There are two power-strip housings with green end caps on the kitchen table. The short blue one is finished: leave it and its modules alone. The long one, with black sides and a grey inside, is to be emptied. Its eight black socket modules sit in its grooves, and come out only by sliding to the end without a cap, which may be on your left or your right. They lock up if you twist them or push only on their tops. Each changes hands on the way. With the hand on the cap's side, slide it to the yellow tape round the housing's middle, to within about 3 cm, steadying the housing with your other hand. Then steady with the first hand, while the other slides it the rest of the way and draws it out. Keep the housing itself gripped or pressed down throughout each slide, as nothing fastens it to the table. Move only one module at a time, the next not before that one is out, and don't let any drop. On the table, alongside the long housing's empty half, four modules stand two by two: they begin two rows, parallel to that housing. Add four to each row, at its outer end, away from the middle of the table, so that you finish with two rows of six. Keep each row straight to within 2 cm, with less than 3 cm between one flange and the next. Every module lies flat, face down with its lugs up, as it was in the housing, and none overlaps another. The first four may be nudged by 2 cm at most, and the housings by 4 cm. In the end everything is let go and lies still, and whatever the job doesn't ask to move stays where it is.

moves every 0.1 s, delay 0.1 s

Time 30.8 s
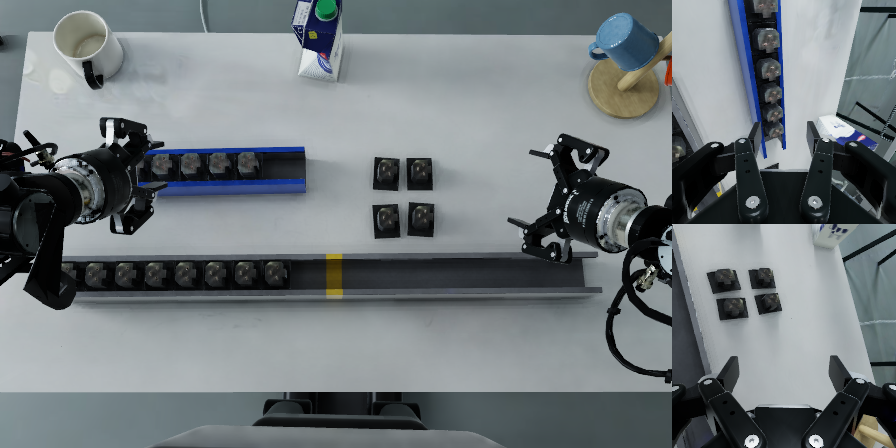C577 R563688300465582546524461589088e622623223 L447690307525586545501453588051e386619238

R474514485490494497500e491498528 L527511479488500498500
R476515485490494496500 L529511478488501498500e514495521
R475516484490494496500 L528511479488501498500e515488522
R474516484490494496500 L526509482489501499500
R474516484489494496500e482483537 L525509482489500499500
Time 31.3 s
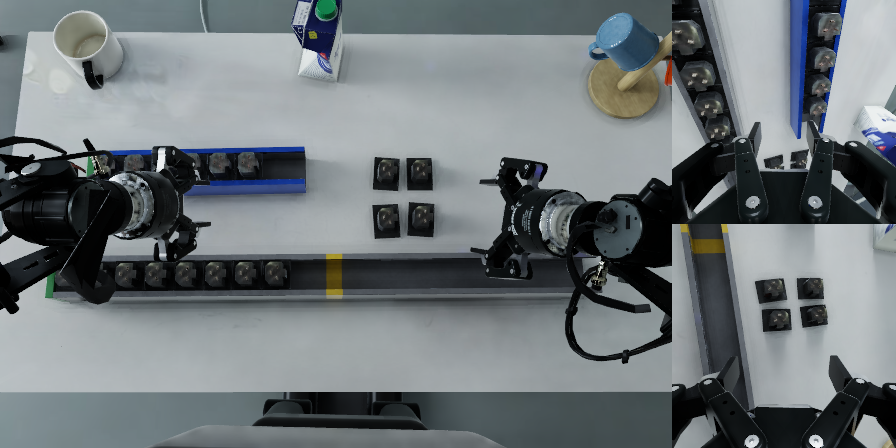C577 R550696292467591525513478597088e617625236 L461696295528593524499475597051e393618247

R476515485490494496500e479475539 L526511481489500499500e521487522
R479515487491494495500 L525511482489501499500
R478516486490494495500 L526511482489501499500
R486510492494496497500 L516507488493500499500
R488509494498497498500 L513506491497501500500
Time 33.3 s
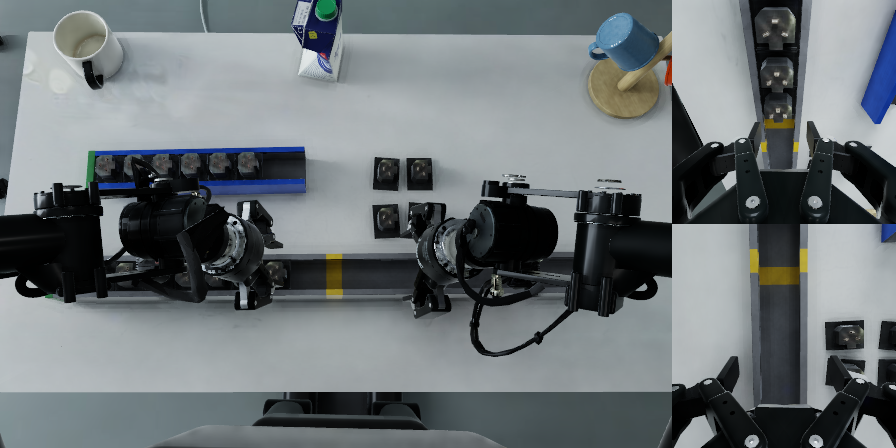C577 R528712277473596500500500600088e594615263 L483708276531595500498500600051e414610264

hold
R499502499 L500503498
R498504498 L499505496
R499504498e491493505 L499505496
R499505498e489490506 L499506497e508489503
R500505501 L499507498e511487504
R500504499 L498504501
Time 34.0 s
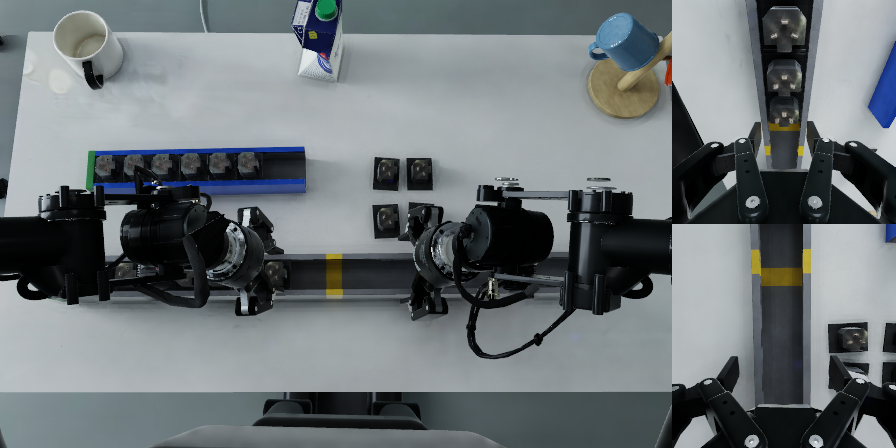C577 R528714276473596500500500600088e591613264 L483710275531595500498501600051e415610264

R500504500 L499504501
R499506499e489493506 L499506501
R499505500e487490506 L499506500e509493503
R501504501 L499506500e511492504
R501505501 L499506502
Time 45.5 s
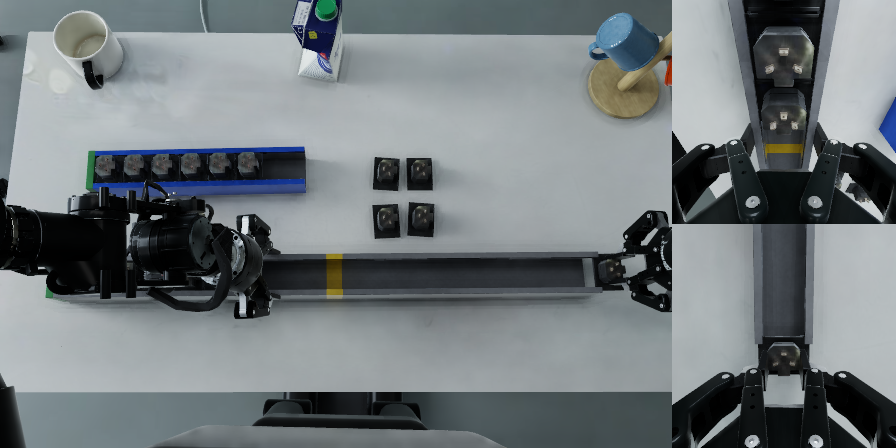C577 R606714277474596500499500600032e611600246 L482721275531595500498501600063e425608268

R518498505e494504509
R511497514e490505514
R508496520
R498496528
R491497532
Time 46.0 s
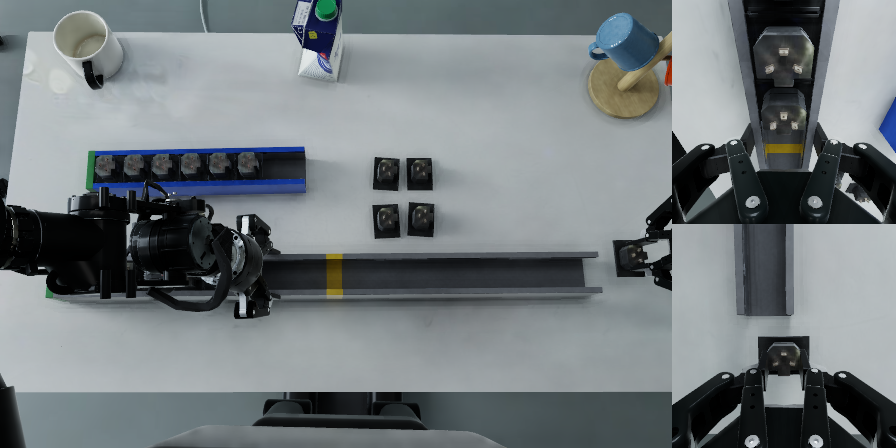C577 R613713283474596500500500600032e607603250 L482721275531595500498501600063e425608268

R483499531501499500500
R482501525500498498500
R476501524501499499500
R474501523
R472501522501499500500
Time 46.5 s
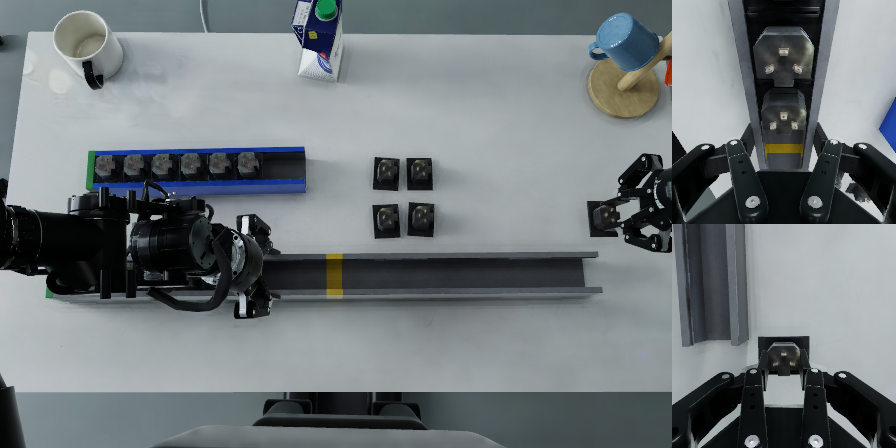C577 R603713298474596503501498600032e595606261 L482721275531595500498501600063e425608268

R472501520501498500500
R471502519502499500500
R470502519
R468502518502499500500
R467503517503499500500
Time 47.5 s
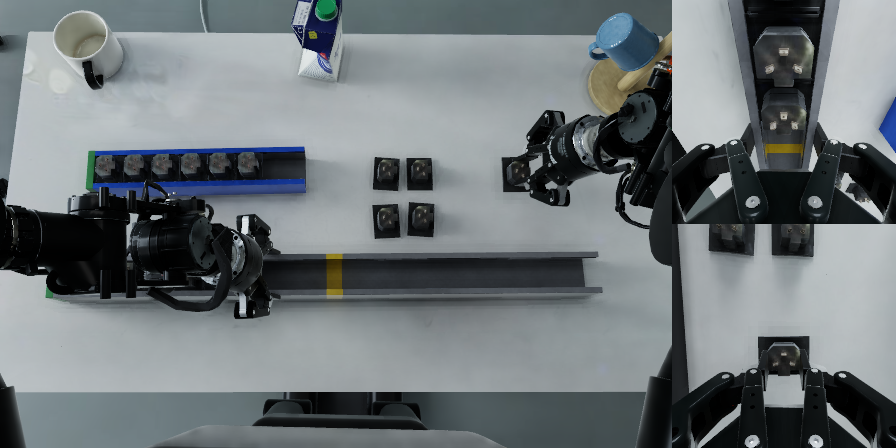C577 R572716315475596509500491600032e578608269 L482721275531595500498501600063e425608268

R464508507
R478505504501500501500
R482506502
R482508502
R479509502
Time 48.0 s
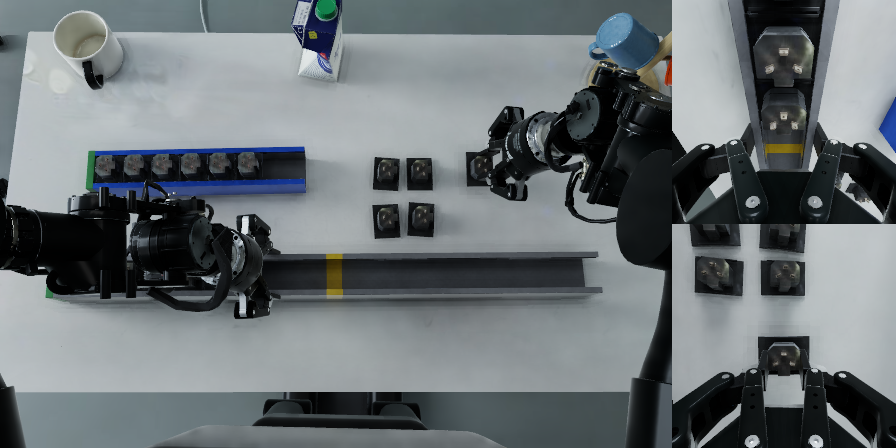C577 R560719318474596510501489599032e573611270 L482721275531595500498501600063e425608268

R487506501
R491507500
R493508501
R493508500
R494507500
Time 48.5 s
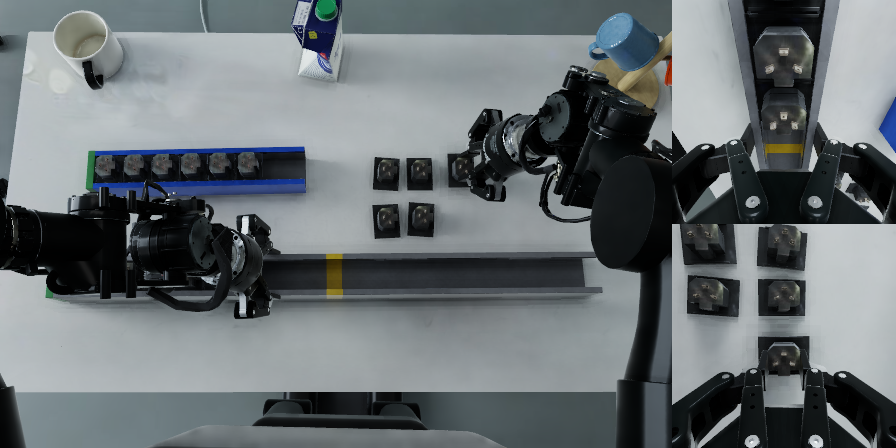C577 R554723319474596510500490599032e570614271 L482721275531595500498501600063e425608268

R494507500
R496504500
R497505499
R498506499
R498505499499500500514
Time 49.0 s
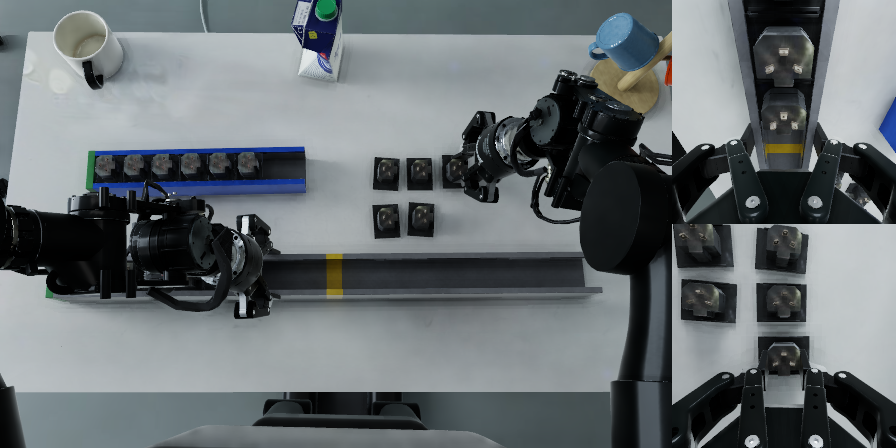C577 R553726319474596510500489599032e569617271 L482721275531595500498501600062e425608268

R499502500500500500514e505504499
R499501500500500500510e506501499
hold
hold
hold
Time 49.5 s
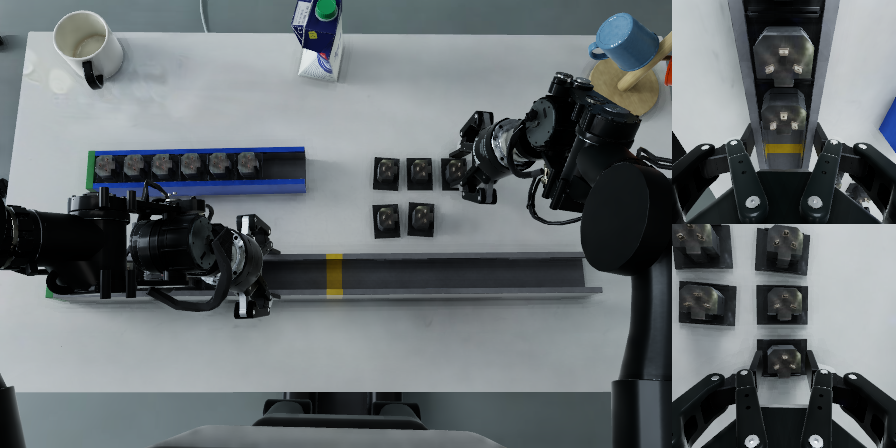C577 R552727319474596510500490599045e570619271 L482721275531595500498501600062e425608268

hold
hold
R501495499 L500500500500500500516
R503489498 L500500500500500500516
R503480497501500500533 L499497500500500500512
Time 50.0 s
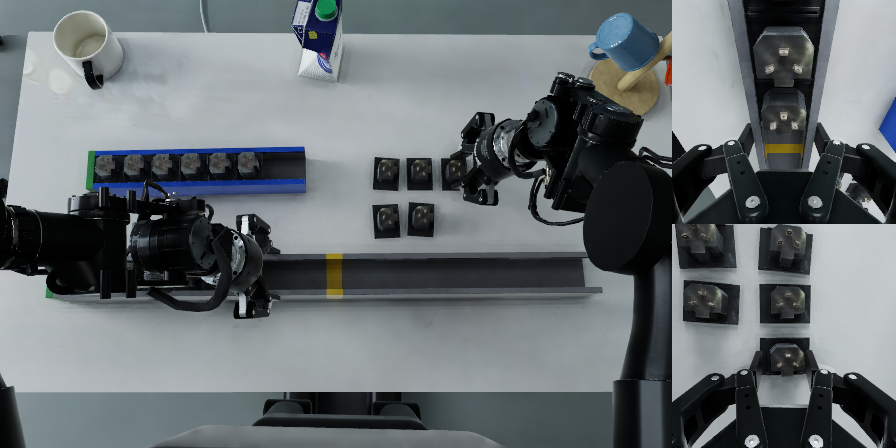C577 R552726318474596509500490600045e571617271 L482721275531595500498501600071e425608268

R503476494500500500533 L498495500
R497476487499500500521 L498493500
R492478481499500499505 L498493500
R487484475498499500500 L498493500
R485488474498499500500 L497492500
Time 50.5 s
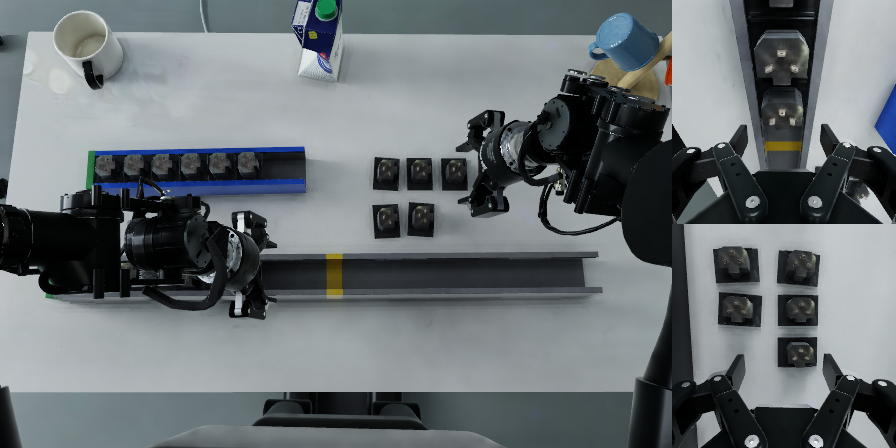C577 R550715312474596508500491600078e572603270 L481719275531595500498500600078e424606267

R484493472497500500500 L496493499
R483494472497500500500 L495494500
R483496471496500500500e501489497 L494495499500500500494
R482497471496500500500e502491497 L494496500500500500494
R483498471 L493497499500500500487
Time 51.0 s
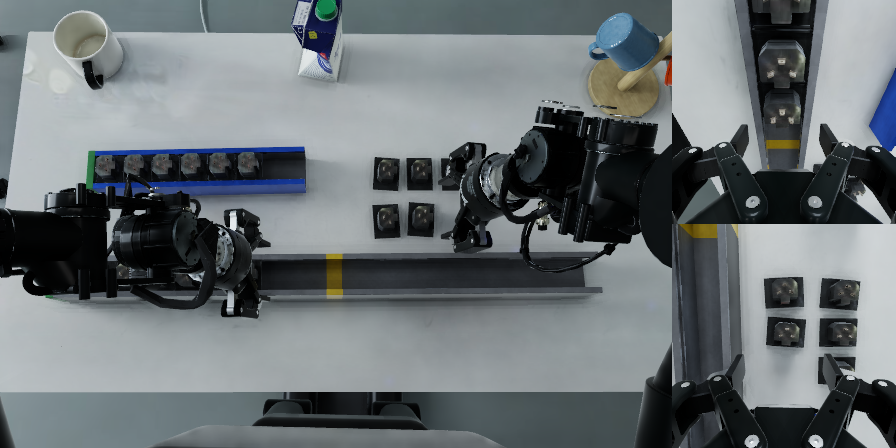C577 R543712297474597503500497600078e570595268 L478716275531595500498500600075e422604266

R484498470498500500500 L493498499500500500487
R485500469 L493499499500500499487
R485501470 L494499500500500499487
R491501481 L496500499499500500487
R490503485 L497500498499500500492
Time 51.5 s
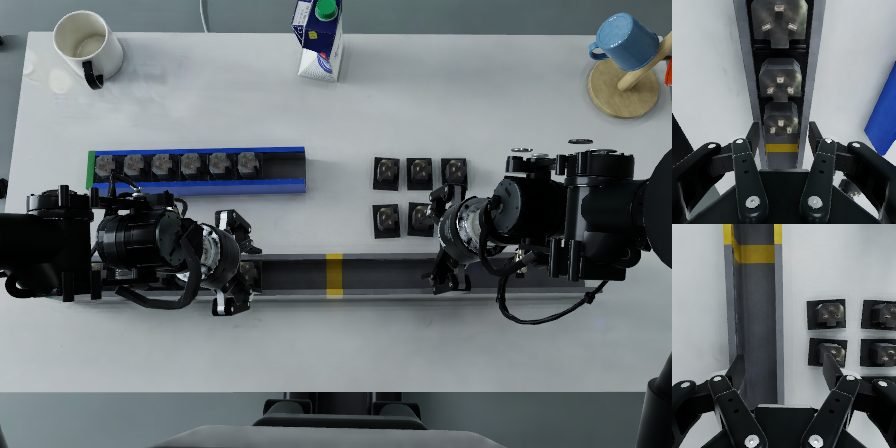C577 R535712283474597500501500600078e569592267 L475716275531595500498500600052e419603265

R488505486 L496500500
R487506483 L495500500
R493504490e501506502 L497500499
R494506494e503508502 L498500499
R494508497 L498500498
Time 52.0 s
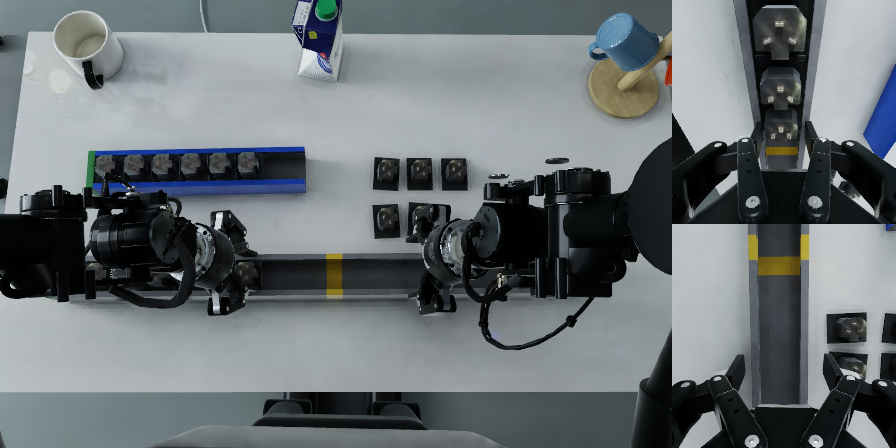C577 R531714277474597500500500600078e567593268 L473716275531595500498500600047e418602264

R494508498 L498500498
R495507498 L499500498
R495506498 L499500498
R496504499
R497505500 L499500499
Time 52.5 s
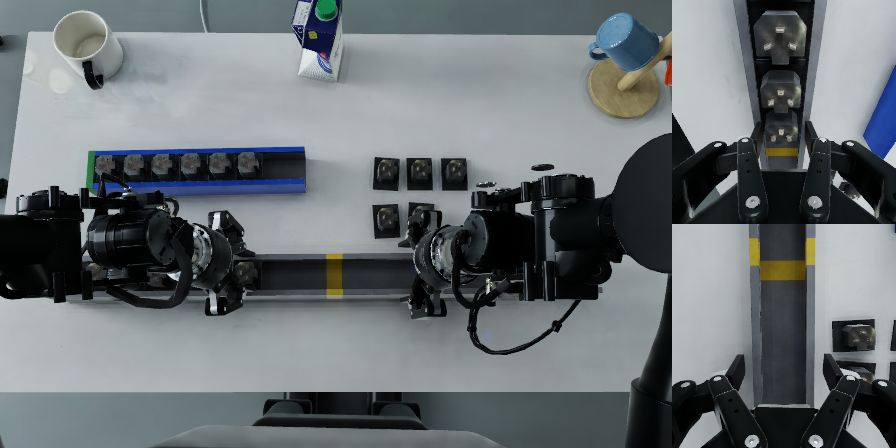C577 R528717276474597500500500600078e566597269 L473716275531595500498500600047e418602264

R498506500e504509502 L499500499
R498505499e506508501
R499502500
hold
hold
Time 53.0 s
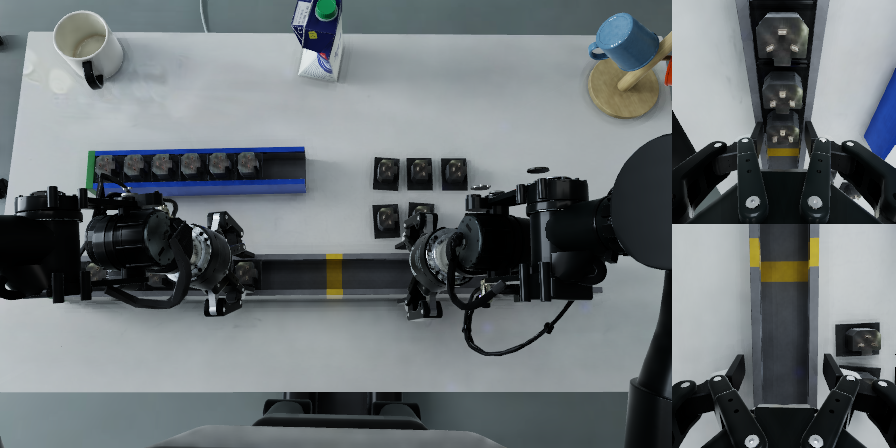C577 R528719276474597500500500600078e567599270 L472716275531595500498501600047e417602264

hold
R500500501500500500494 L500500500500500500494
R500500501500500500494 L500500500500500500494
R500500500500500500487 L500500500500500500487
R500500499499500500487 L501500500500500500487
R500500500499500500487 L504500500500500500487
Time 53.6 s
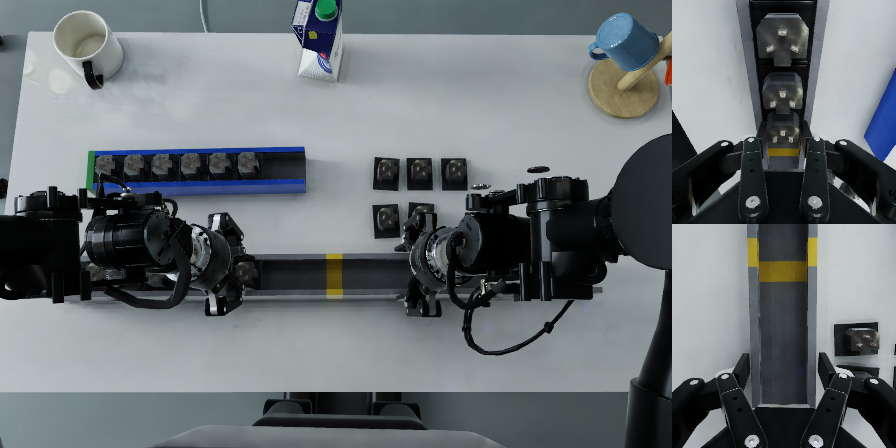C577 R528719276474597500500500600066e567599270 L472716275531595500498501600036e418602264

R500500501500500500490 L508499500500500500491
R500500500500500500491 L516499501500501500494
R500500500500500500494 L521500502501501500494
R500500500500500500494e506502500 L528500502501500500504
R500500500500500500504e506503500 L532500500
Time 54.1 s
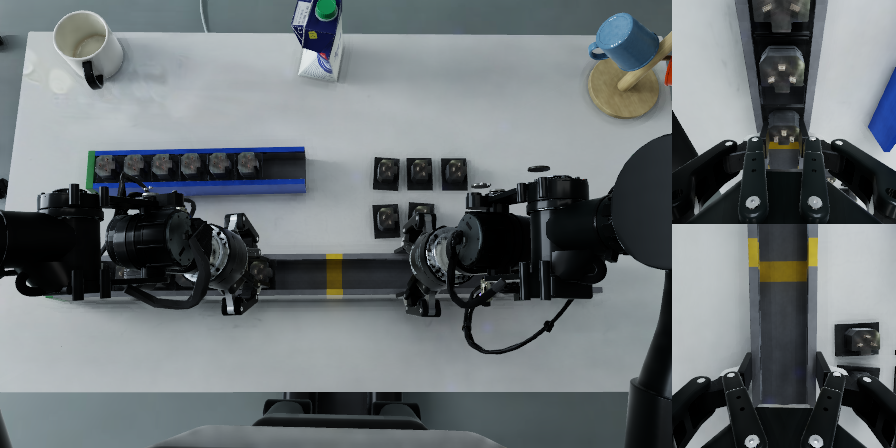C577 R528719276474597500500500600062e568599270 L479716275531595500498500600033e422603266

L535500500
L534500500
L534500500
L535500501
L531500501
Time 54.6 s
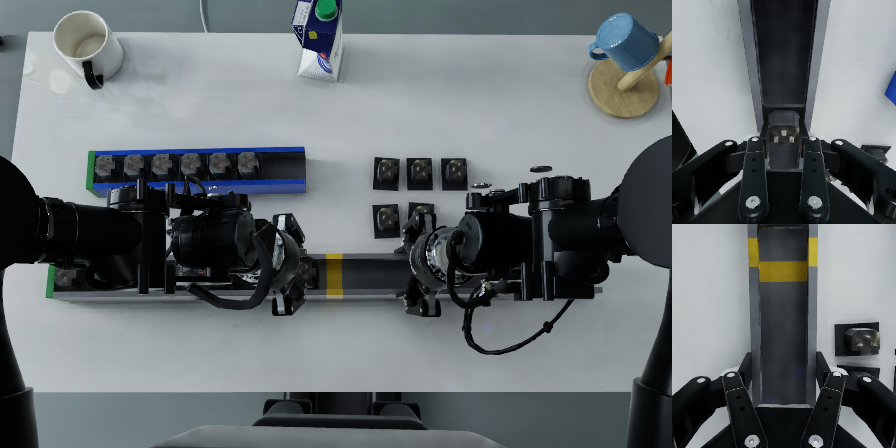C577 R528719276474597500500500600062e569600270 L495716275531595500498501600033e433607269

L527500500
L518500500
L512500500
L506500501500500500514
L504500501500500500514
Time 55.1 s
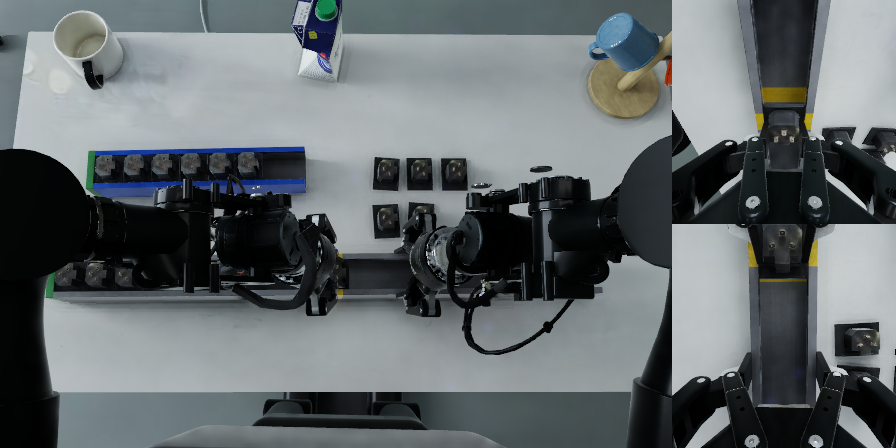C577 R528719276474597500500500600062e569600270 L505716275531595500499500600034e441609270

R500500500500500500516 L500499501500500500540
R500500500500500500516 L498499500500500500535
R498495500500500500512 L493499500500500500522
R496491500 L490499500500500500506
R488488500 L483499501
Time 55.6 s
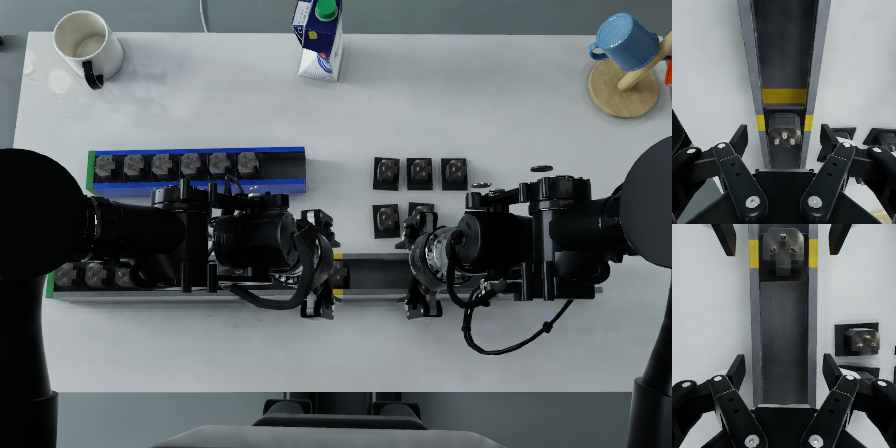C577 R527718276474597500500500600077e569599270 L504716275531595500499501600078e440609270

R481487500 L478499501
R473491500500499500494e493501501 L473500502e484491497
R470495499500499500494e491507502 L472500501e483491497
R480498498500499501487 L482500502
R484500499500499501487 L485501501
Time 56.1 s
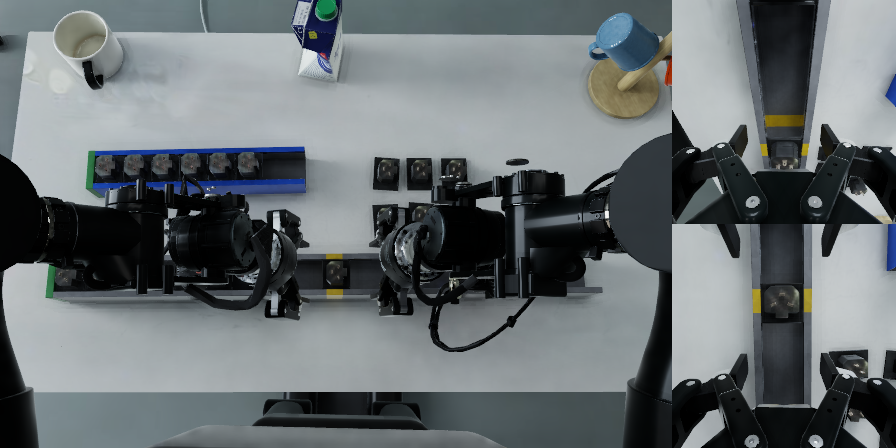C577 R517714276474597500500500600071e566599270 L492716275531595500499501600078e432606269

R482501500500500500487 L484502501
R480500499500500500487 L482503500
R488500499500499500487e500508502 L489502500
R491501500500499500492e503509502 L492503500
R490501500 L493504500
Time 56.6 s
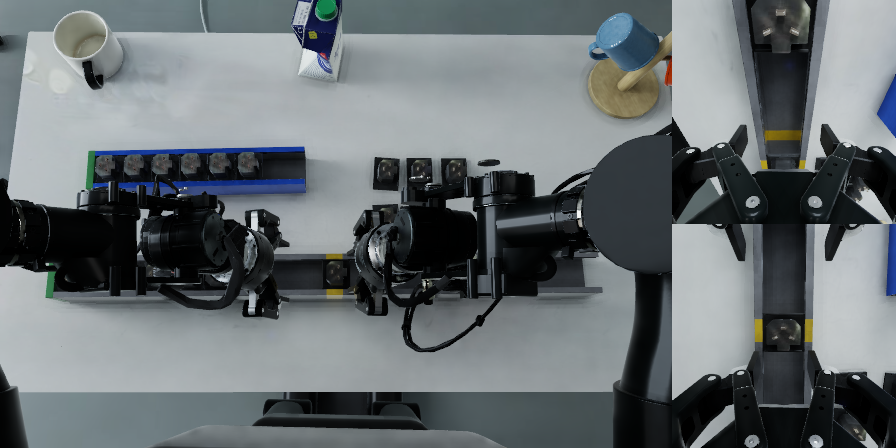C577 R510714276474597500500500600049e562601270 L485717275531595500499500600078e428605268

R490501499 L493505499
R492501499 L494504500
R492500500 L494504500
R495500499 L496503500
R495501498e501505501 L497504501
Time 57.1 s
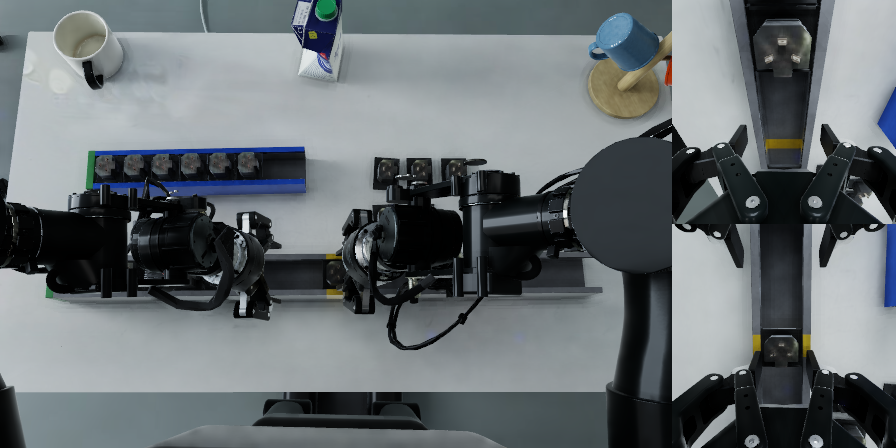C577 R506714276474597500500500600047e560603271 L482720275531595500499501600078e426606268

R493501499e500506501 L498505501
R494500500 L498504501
R498500500 L500502501
L501500502
L500500502
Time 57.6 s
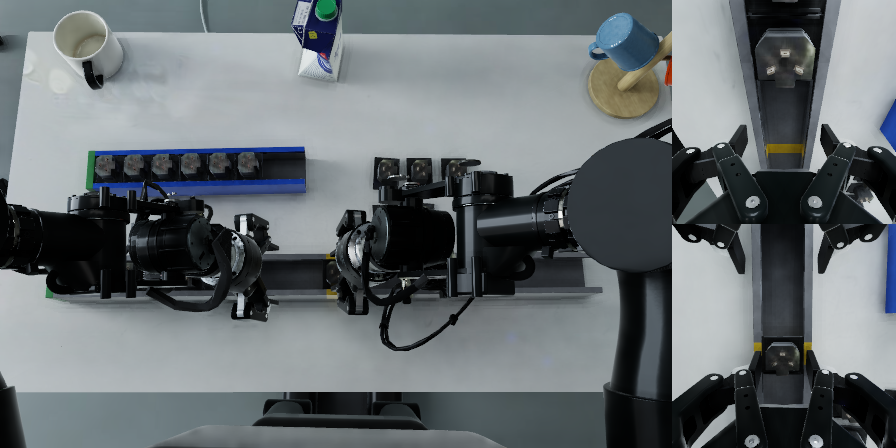C577 R504714276474597500500500600047e560604271 L481721274531595500499501600078e426607268

L500500502
L500500502
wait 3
R500500500500500500494 L500500500500500500494
R500500500500500500494 L500500500500500500494
R501500500500500500487 L500500500500500500487
R501500500500500500487 L500500500500500500487
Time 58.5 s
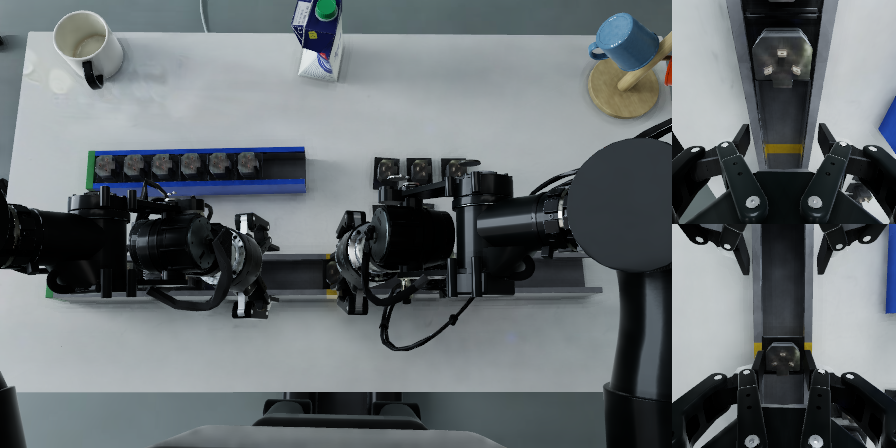C577 R504714276474597499500500600040e561604271 L481721275531595500499501600072e426607268

R505500500500500500487 L500500500500500500487
R508499500500501500490 L500500500500500500490
R516499500500501500494 L500500501500500500491
R522499501500500500494 L500500501500500500494
R530500502500500500494 L500500501501500500494
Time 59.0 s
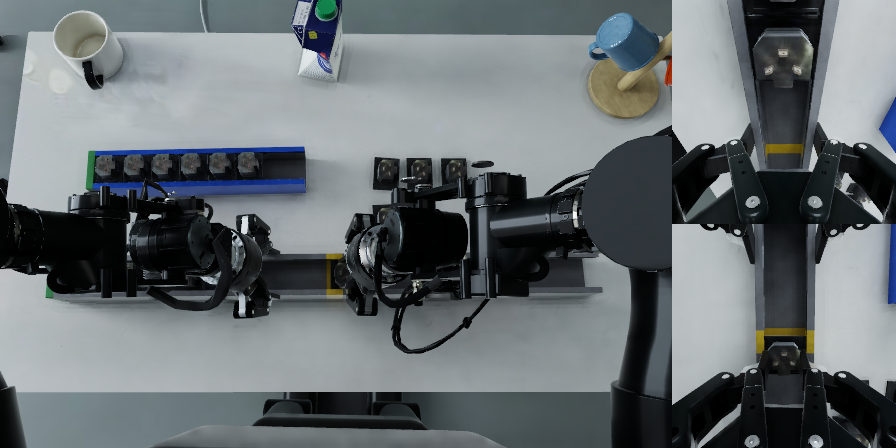C577 R508714276474597499500501600032e564603271 L481721275531595500499501600062e426607268

R535500501500501500504 L500500501501500500504
R536499500
R537499500
R537499501
R535499501e529497491
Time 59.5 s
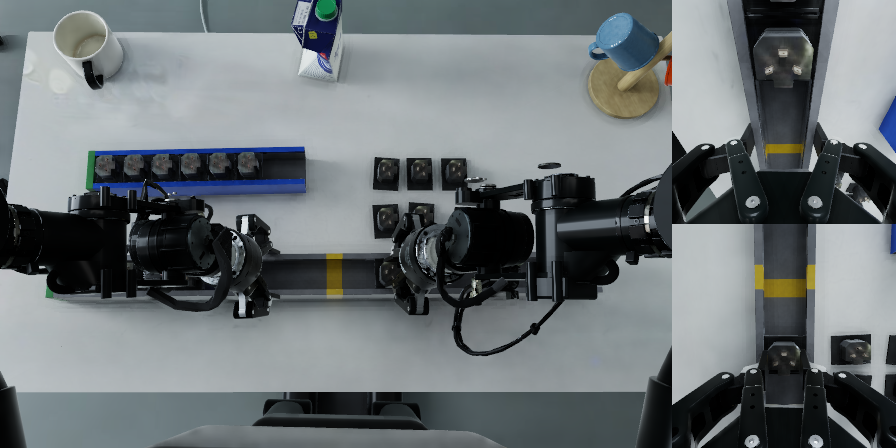C577 R526714276474597500500500600032e576600268 L481721275531595500499500600063e426607268

R535499501e530498490
R536500500
R535500500
R535500500
R536499500
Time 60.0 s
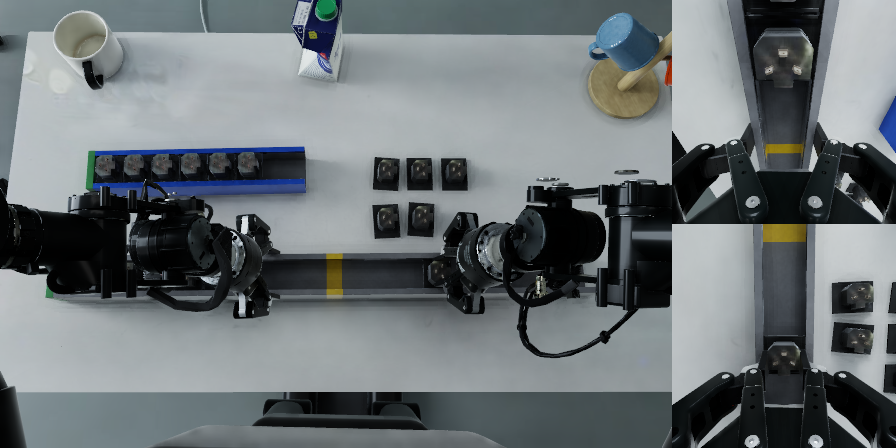C577 R543714276474597499499500600032e589598263 L481721275531595500499500600063e426607268

R535499501
R535499501
R535499501
R536499501
R536499501e521501484
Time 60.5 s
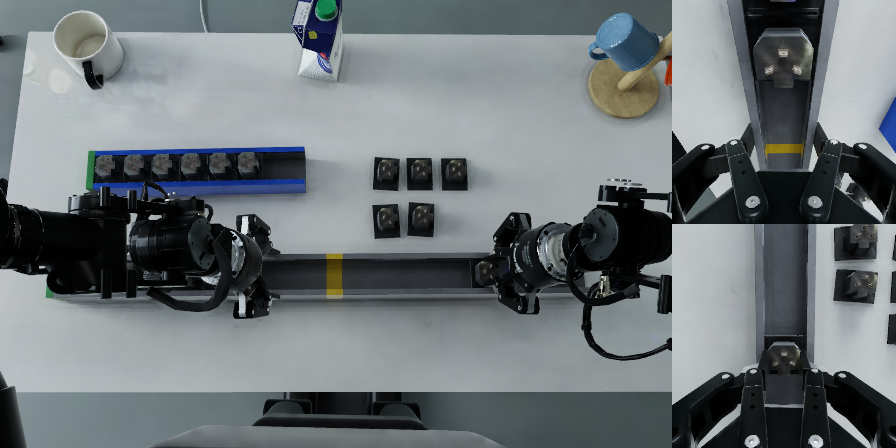C577 R561714276474597499499501600032e598596257 L482721275531595500499500600063e426607268

R536500501e520501483
R535500501
R536500501
R536500501
R536500501
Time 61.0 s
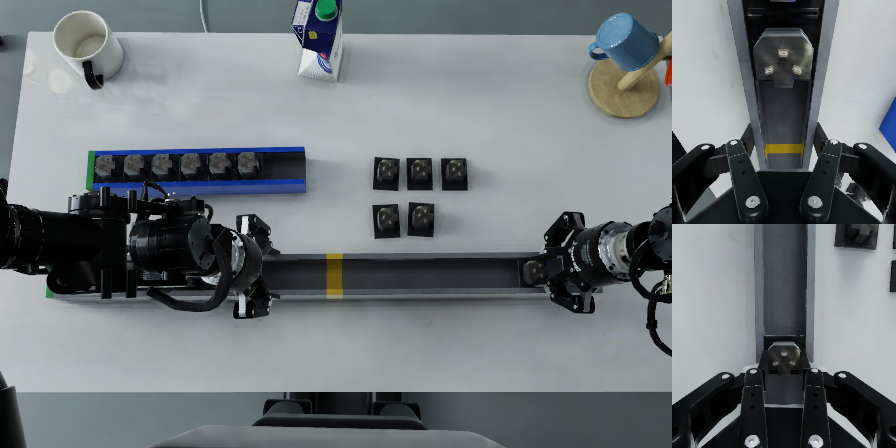C577 R579714276474596499500500600032e606596250 L482721275531595500499500600063e426607268

R536500500
R536500500
R536500500
R537500500
R537500500
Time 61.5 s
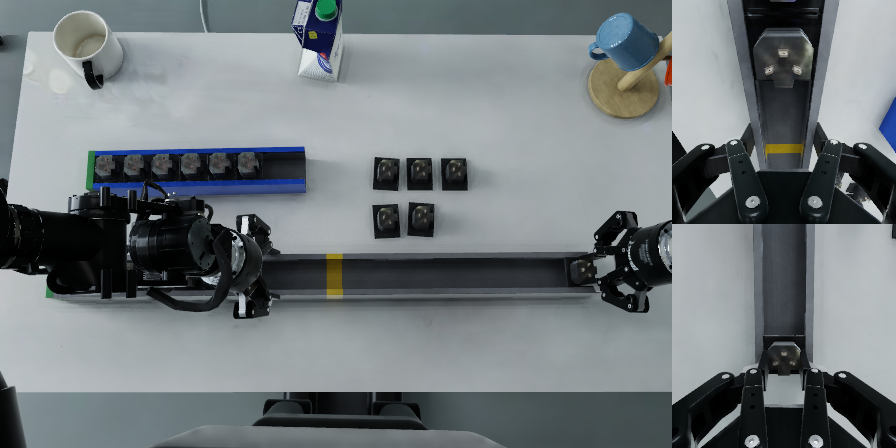C577 R597714276473596500500500600032e610598246 L482721275531595500499500600063e426607268

R532500500
R527500500e498504504
R522499503e495503508
R519498506
R512497514
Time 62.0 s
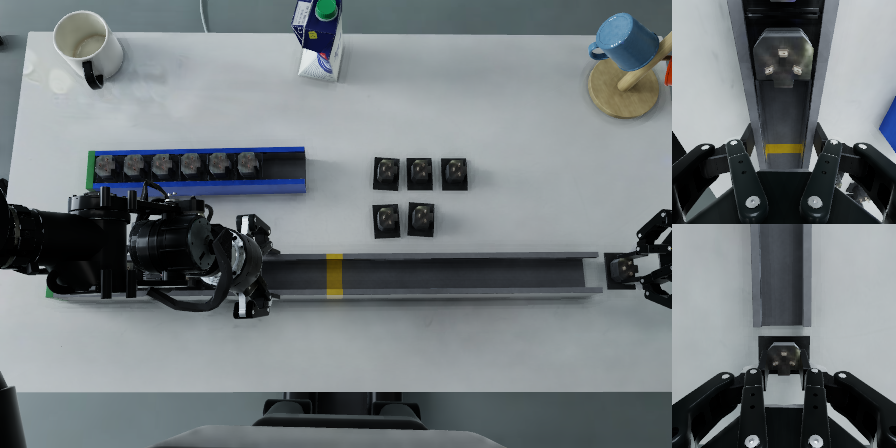C577 R611714277474596500500500600032e610601247 L482721275531595500499500600062e426607268

R507496521
R495496529
R488497531e476507526
R478499527e474502525
R475500520500497498500
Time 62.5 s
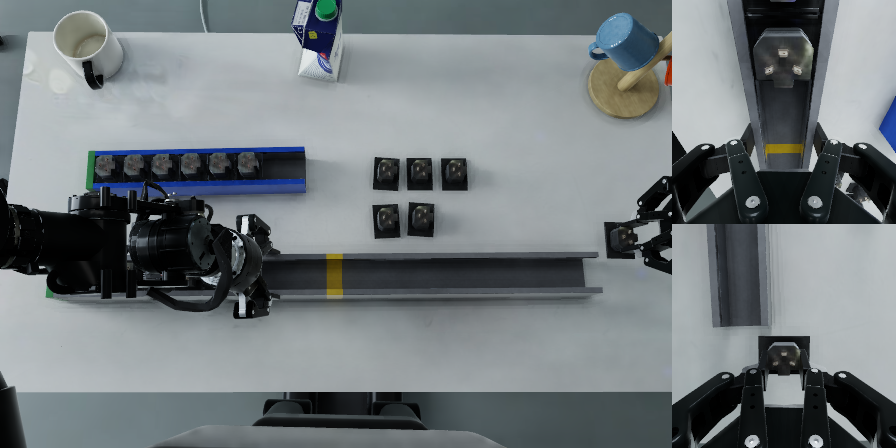C577 R609712289473596500502500600032e604605254 L482721275531595500499500600062e426607268

R468500516
R465500514
R464501511
R463502509
R463503508
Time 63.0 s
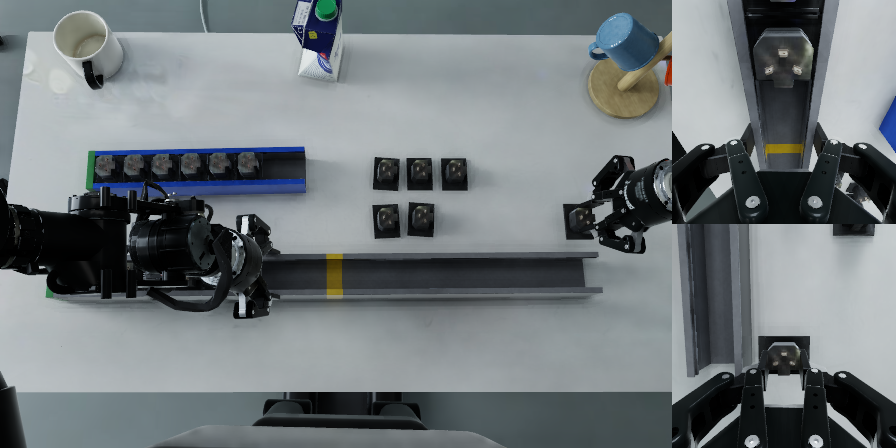C577 R594713296475597500500500600032e595603261 L482721275531595500499500600062e426607268

R463503507e479496511
R463503506e479497511
R465504503
R464505503
R463506503
